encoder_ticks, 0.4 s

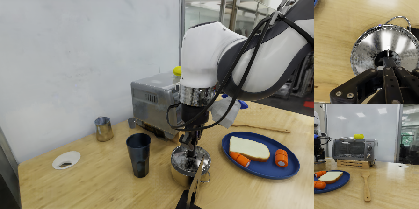R joints 0 11 23 -130 -7 140 16, 492 209 92, -1 0 -100, -18 98 0, 2. Camera 299 535 415, 66 -63 -41, -69 -72 -2
2050,2176,2307,574,1972,3642,2232,2

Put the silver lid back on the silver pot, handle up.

2052,2194,2302,566,1962,3674,2239,0
